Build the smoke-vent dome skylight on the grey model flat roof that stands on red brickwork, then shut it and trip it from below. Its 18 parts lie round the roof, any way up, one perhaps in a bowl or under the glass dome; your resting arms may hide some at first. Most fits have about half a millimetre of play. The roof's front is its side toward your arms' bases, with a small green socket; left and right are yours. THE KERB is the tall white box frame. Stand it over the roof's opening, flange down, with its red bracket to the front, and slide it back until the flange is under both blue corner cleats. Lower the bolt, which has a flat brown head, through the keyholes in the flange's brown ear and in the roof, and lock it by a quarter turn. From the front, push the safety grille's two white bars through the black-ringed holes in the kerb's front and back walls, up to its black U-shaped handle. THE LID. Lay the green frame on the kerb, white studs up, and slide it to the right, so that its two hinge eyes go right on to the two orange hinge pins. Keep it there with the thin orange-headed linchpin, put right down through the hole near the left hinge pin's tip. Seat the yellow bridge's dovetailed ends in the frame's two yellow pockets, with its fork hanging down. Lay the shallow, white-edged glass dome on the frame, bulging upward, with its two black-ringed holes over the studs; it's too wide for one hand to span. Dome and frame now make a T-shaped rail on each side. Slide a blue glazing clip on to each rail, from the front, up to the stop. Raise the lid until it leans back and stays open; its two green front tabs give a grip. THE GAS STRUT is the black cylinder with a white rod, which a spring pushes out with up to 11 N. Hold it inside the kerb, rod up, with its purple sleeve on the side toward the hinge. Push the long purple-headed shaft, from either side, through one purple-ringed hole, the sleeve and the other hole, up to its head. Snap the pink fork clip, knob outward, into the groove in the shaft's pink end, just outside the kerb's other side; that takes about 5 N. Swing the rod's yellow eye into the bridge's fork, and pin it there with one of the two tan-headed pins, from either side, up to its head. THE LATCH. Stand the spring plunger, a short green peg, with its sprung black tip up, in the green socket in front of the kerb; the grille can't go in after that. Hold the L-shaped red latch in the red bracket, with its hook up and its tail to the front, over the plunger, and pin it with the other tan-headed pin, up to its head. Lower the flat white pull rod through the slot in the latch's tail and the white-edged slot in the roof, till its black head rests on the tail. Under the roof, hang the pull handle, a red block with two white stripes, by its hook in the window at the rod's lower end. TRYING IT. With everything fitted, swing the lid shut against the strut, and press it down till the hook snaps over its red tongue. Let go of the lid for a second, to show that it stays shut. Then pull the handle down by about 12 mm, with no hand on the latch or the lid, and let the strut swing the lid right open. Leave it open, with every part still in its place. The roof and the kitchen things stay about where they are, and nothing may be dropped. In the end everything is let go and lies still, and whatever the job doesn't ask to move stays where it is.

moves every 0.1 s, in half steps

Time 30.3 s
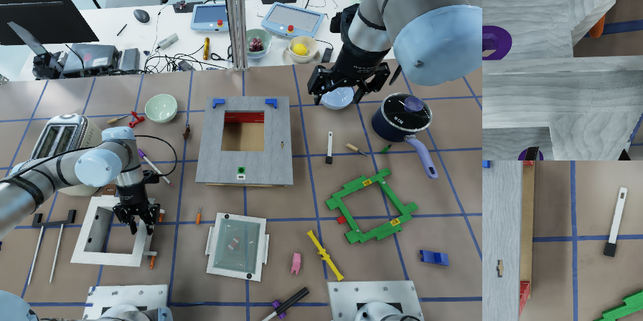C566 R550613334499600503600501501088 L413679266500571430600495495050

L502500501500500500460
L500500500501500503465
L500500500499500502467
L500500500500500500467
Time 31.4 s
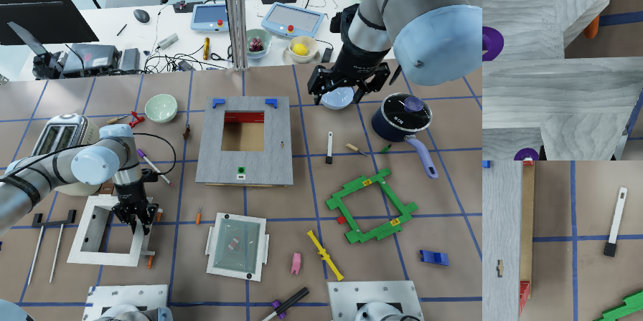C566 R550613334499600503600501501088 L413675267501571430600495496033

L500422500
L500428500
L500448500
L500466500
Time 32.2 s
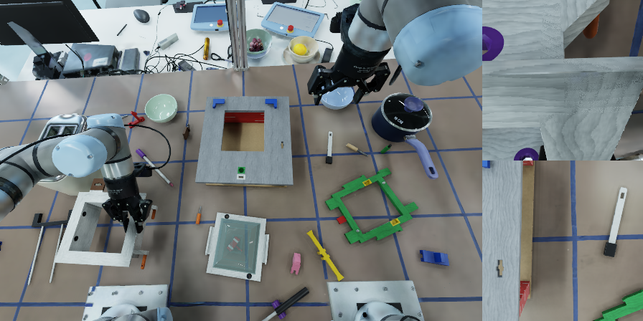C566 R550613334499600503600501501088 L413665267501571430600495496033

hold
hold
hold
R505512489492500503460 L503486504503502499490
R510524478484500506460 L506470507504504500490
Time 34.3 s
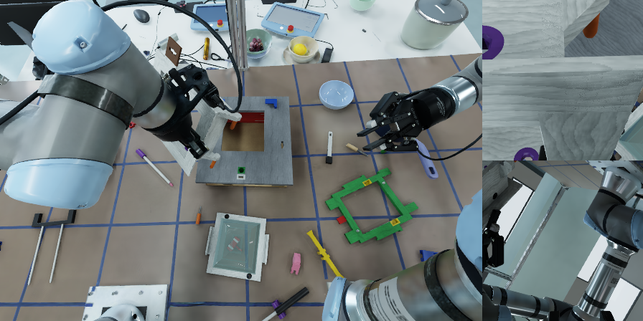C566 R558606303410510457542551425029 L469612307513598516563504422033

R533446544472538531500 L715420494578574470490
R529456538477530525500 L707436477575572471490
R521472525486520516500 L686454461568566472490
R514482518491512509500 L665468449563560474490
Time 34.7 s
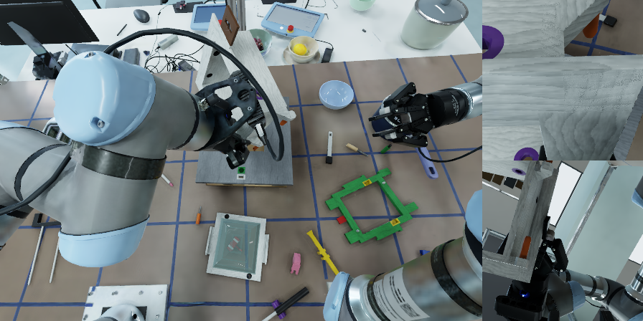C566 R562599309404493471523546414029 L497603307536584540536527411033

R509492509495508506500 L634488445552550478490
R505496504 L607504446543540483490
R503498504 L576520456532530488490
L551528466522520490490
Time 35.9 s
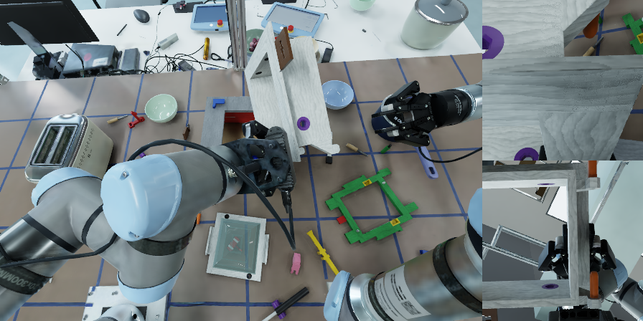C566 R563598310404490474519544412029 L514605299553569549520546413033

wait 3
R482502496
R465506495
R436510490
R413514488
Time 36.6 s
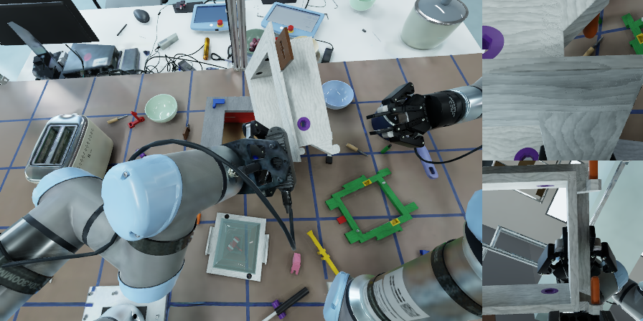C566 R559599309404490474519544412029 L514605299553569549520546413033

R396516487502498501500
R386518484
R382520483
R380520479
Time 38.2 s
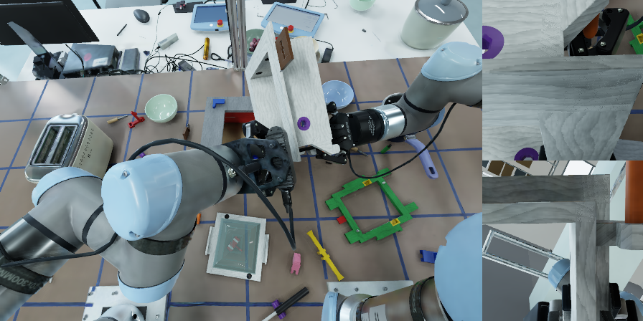C566 R522603303404489473519545413029 L514605299553569549520546413033

hold
hold
R502500501500500500471
R502500501500500500471
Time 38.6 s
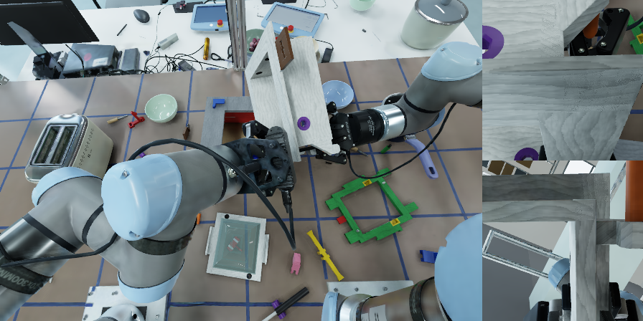C566 R522603303404489473519545413029 L514605299553569549520546413033

R502500501500500500472
hold
R502500501500500500485
R502502501500500500489
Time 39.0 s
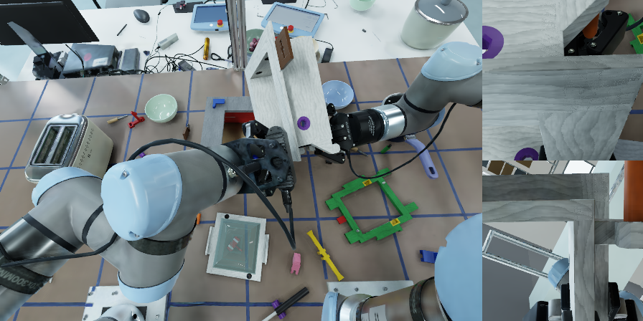C566 R522603302404489473519545413011 L514605299553569549520546413033

R502502501500500500489
R502502501500500500489
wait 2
L501502498499500502514
L499500497499500502514
L498502499499500502514
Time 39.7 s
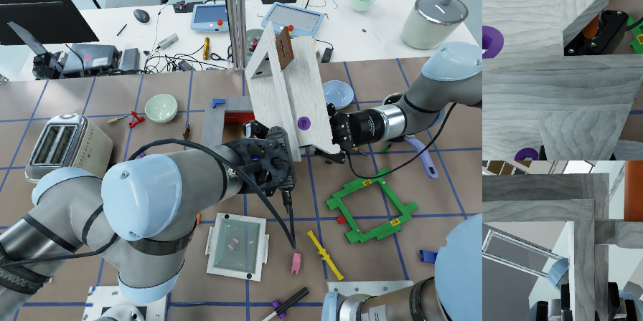C566 R522603302404489473519545413011 L514605299553569549520546413033

L500502500497500501514
L491490491498500499509
L483478483
L468460470
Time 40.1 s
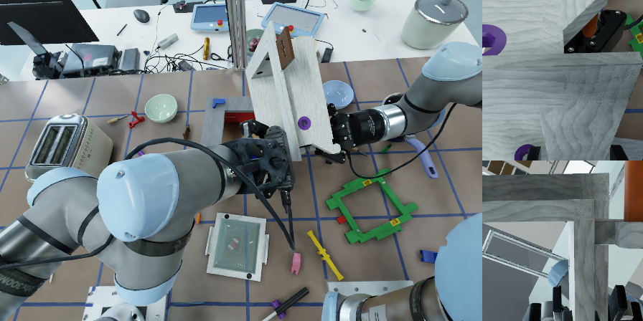C566 R523603303404489473519545413011 L514604298553569549520545413047

L457444460
L436454477496494503500
L418466495493488506500
R495496496510494498490 L391490526486478511500
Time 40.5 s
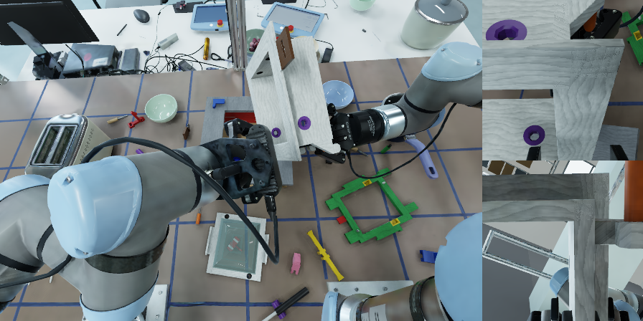C566 R523603303404489473519545413011 L506598295552570549522544413047

R493492490519488498490 L368510551482470516500
R489498482537474497490 L341532572474462519500
R487504476553462496490 L321546582471456520500
R485522475571446495490 L304554581467452520500
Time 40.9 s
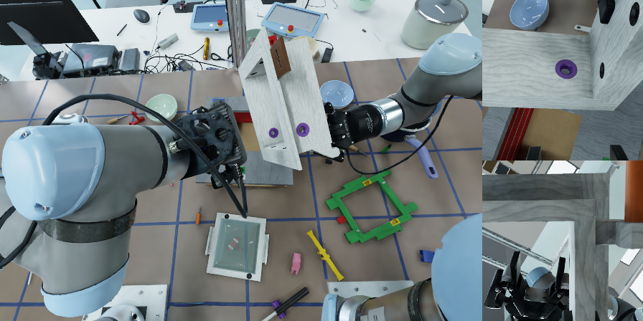C566 R521603301407494464527556421011 L489601303539578548532538413047

R484538477587434494490 L291556575464448521500
R487560490598424493490 L282556562462448520500
R490576502605416493490 L275556548460446519500
R492590527607412492490 L271554528458446518500
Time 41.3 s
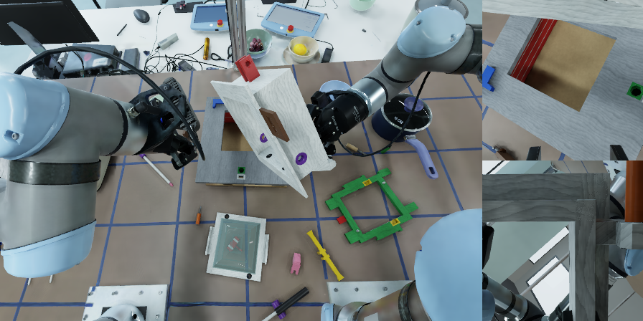C566 R520608298419512442545576453011 L466607310524587543545529416047

R492600549610408492490 L269552514455444516500
R490606579610406492490 L269548494454444514500
R487608604611406490490 L271544480452444513500
R476604632611406490490 L286538462454446509500
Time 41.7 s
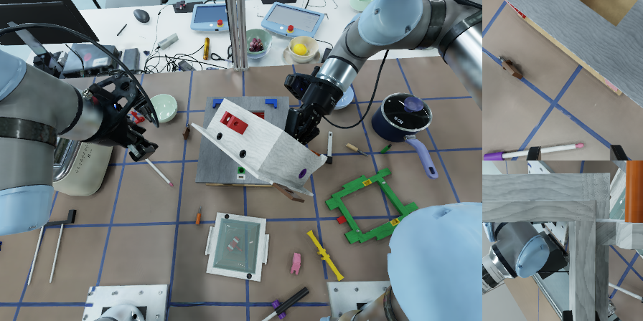C566 R519623306449549429555582517011 L435613312508595529564517425047

R467598657612406488490 L298534450456450508500
R449586681611408485490 L321528443460454506500
R434572699611410485490 L341522439463458505500
R418554705607416484490 L369516441468464503500
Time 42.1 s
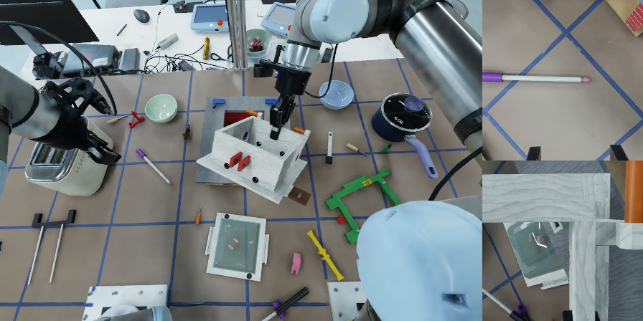C566 R514634326478581446542558570011 L413617305501599513578507437047

R404538707604420485490 L389512444471468502500
R401520690593432486490 L415508451476476500500
R399508669584440486490 L433506460480480500500
R407502642569452488490 L455506473487488499500
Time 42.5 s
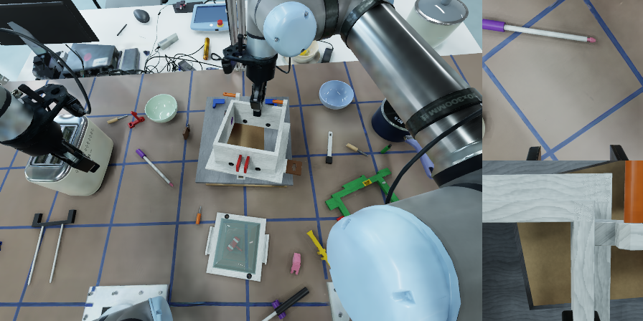C566 R503639349496597478519523596011 L401618299500600502584502446047

R416502620560460490490 L473504483491492500500
R437522583543474493490 L486504491496496500500
R457540555529482496490 L494502495
R475550530516490499490 L496502498
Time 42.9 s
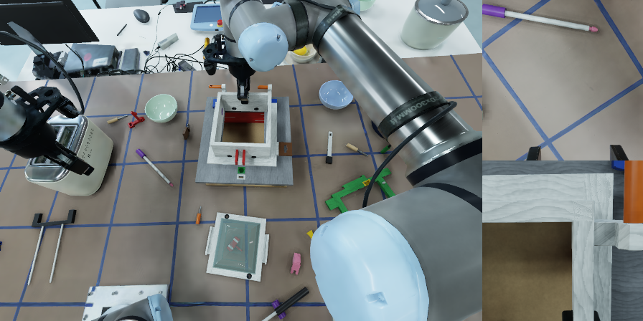C566 R495640360500600497507503600011 L399618298500600500585500448047

R487554514507494499490
R493540506
R496526503
R497514501
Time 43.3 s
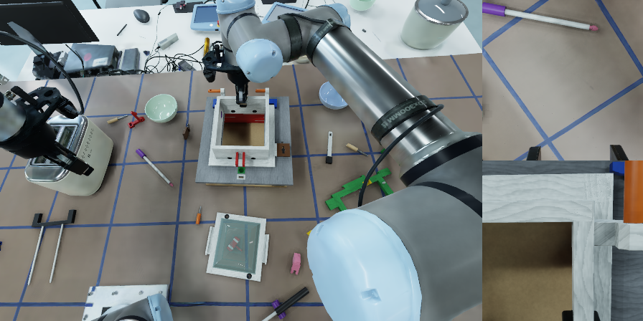C566 R494646362501600500505500600011 L399618298500600500586500448047

R498508499
hold
hold
hold
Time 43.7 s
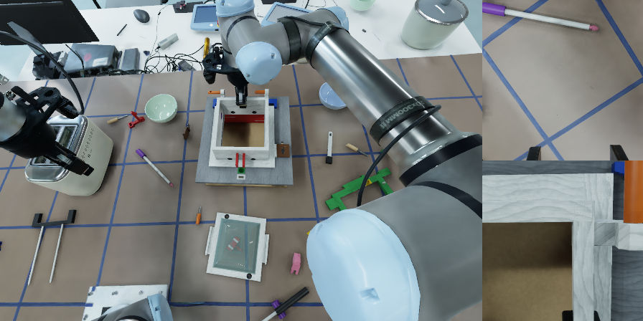C566 R494647362501600500504500600011 L399618298500600500586500448047

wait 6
R501496503
R501496503
R501496503
hold
hold
hold
hold
R502510501497500501490
R503520499496500500490
R501520498
R501520498
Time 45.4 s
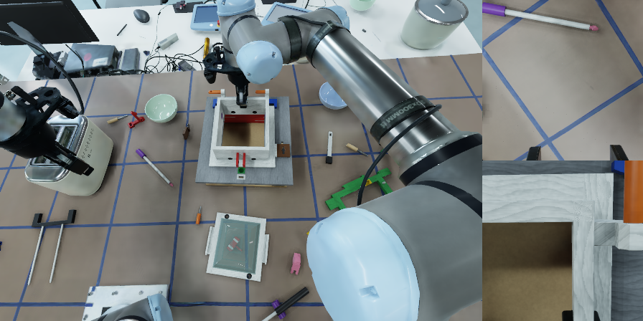C566 R494647362501600499504501600011 L399618298500600500586500448047

R500516500
R498512499
R498510499
R498506499
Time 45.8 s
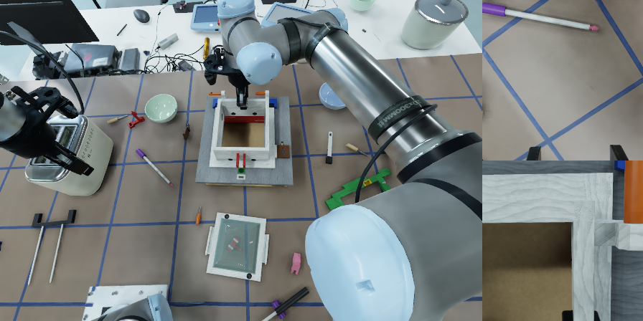C566 R494649362501600498504502600011 L399618298500600500586500448047

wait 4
R500500500
R500502500
R500504500
R500504500
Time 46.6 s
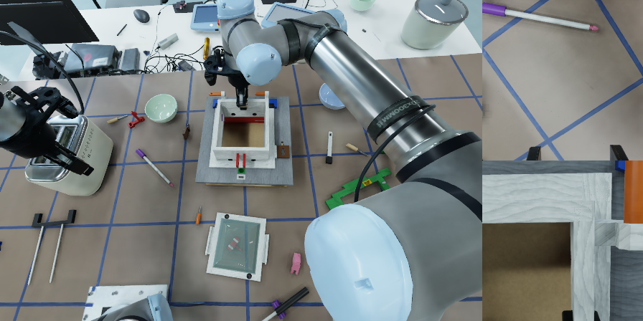C566 R494650362501600498504502600011 L399618298500600500586500448047

R501506498
R501506498
R501508498
R500500500
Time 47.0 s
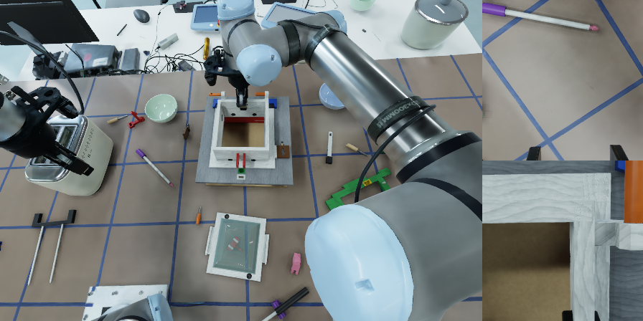C566 R494650362501600498504502600011 L399618298500600500586500448047

hold
R500498500
R501496498
hold
R501498507
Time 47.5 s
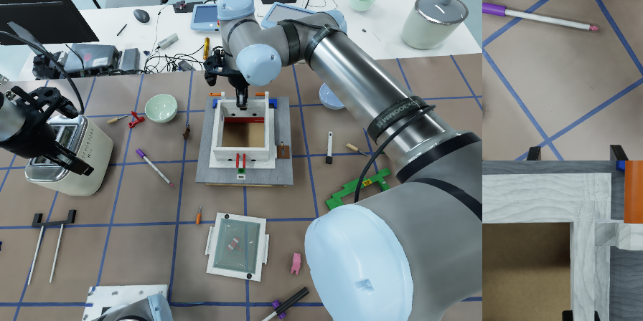C566 R494650362501600498504502600011 L399618298500600500586500448047

R502498514
R503498521
R503500526
R505500522
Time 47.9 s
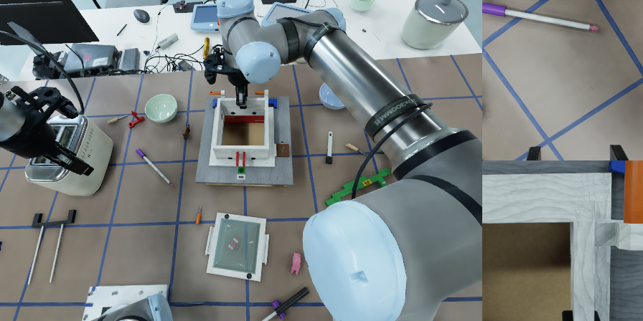C566 R494650364501600498504502600011 L399618298500600500586500448047

R504500515
R504500511
R504498506
R503498504
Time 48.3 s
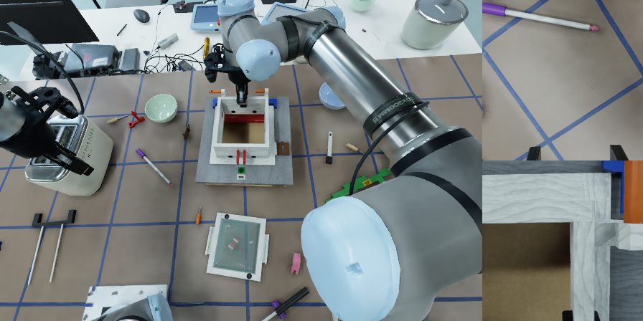C566 R494650365501600498504502600011 L399618298500600500586500448047

R503498504
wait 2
R501500503
R501500503
R500500504
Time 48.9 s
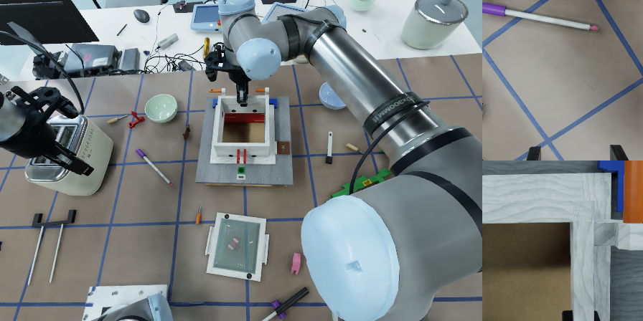C566 R494650365501600498504502600011 L399618298500600500586500448047

R501500507
R501500507
R501502507
R499502506
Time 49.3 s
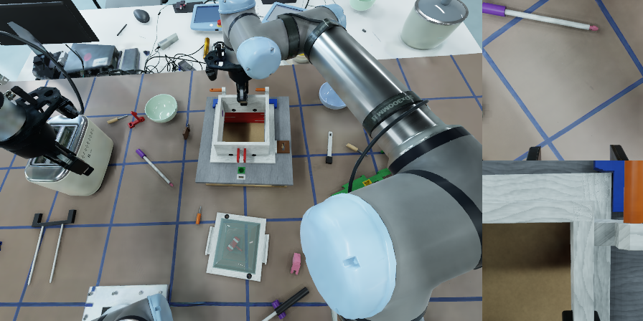C566 R494650366501600498504502600011 L399618298500600500586500448047

R501502507
R501500507
R501500507
R501500507
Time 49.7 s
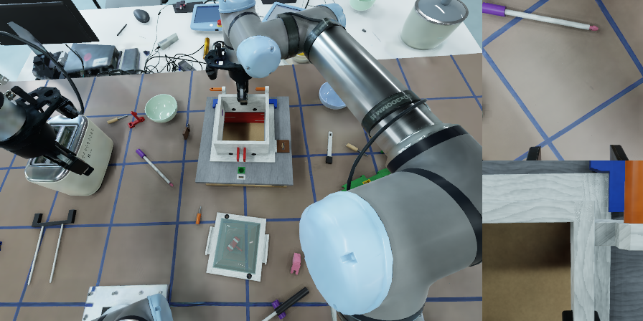C566 R494650367501600498504502600011 L399618298500600500586500448047

R501500507
R501500507
R501500507
R501500507500502500490
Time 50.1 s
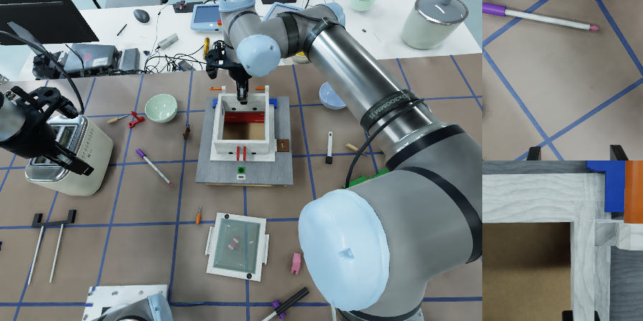C566 R494650368501600498504502600011 L399618298500600500586500448047

R501500507
R501500507
R501500507
R502500510
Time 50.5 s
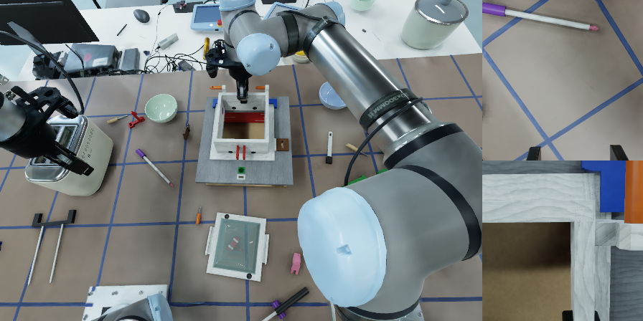C566 R494650369501600497505503600011 L399618298500600500586500448047

R502500510
R501500507
R500500500
R500500500
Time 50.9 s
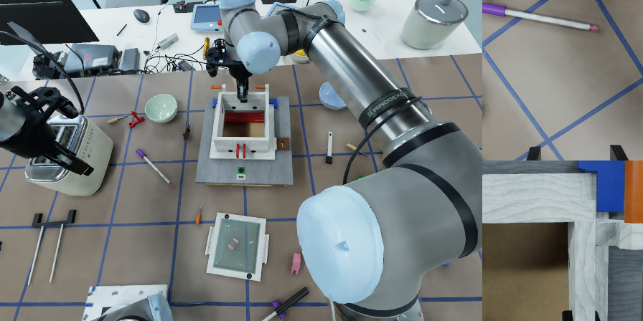C566 R494650369501600497505503600011 L399618298500600500586500448047

hold
hold
R500500500500500500514 L498510514502498501481
R500498500500500500510 L497520530505496503481
R500500500500500500510 L495542562511492505481
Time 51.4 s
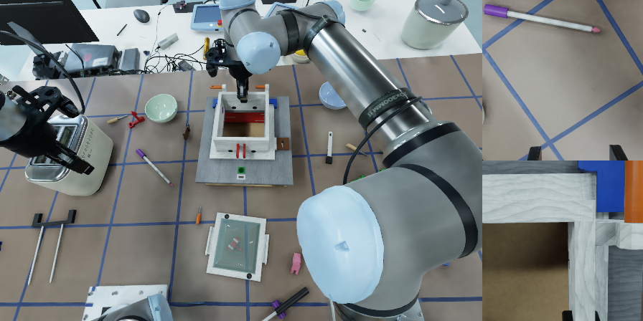C566 R494650369501600497505503600015 L399619299499600501586501449039

R500500500500500500510 L494562588515488505490
R500482500 L497588620521484507500
R498466499 L501608646527480508500
R500438500 L510630663532476506500
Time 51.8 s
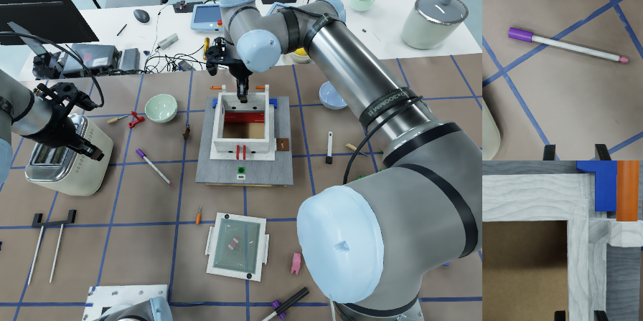C566 R494649369501600497505503600021 L398626310497600507588506453028

R500416500 L521644673537472506500
R529408496500504500500 L536656669542470504500
R559406492500508500500 L549664666546468501500
R603406482500514500500 L569670651550468497500
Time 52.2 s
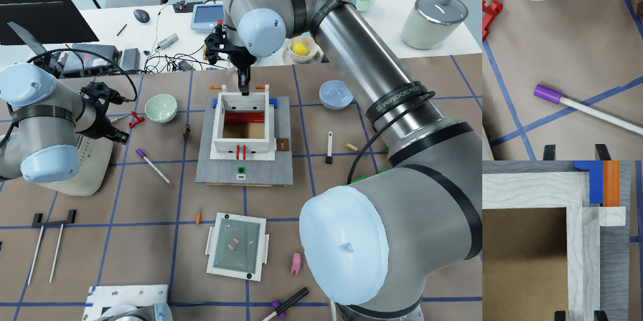C566 R497638369501600497506503600021 L401646333492597525593516468028

R638406474502520501500 L584674638554466494500
R668410457502524501500 L600670613556466489500
R688416442502528501500 L611666589558466485500
R700420425500530500500 L614650558556468480500
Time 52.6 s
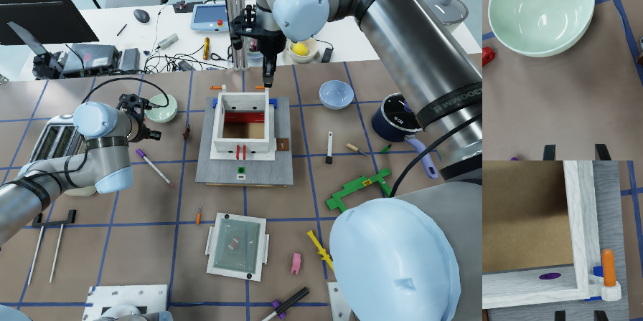C566 R516627365500600498516502599021 L412667349490589545597518485028

R704426412500532500500 L615634533553470476500
R703434396500534500500 L607610508549474476500
R700440383502534501500 L599592491544478476500
R692450367503536499500 L584570480537482477500
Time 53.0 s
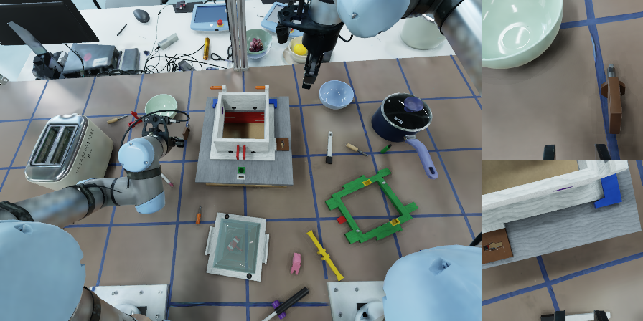C566 R541618354500600498529502596021 L425681352492578561599510499028

R686458355503536499500 L573556472532486479500
R675470341503538499500 L557540473524490482500
R666482332503538499500 L545530475520492485500
R648494328503538499500 L529518480513494491500
